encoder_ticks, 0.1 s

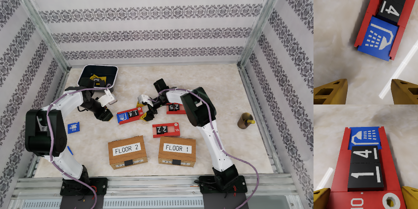R joints 29 142 98 -20 -62 -60, 375 71 16, -24 87 -43, 96 27 0, 70. L joints -3 98 66 -47 23 48, 336 226 74, 16 -39 -91, -80 -59 11, 44. Camera -167 -41 893, 56 2 -83, -1 -100 -3
2380,3658,3158,1819,1346,1361,70,2012,3162,2800,1512,2313,2598,44

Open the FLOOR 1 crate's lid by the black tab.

2386,3655,3153,1827,1351,1370,59,1990,3138,2824,1536,2335,2382,44
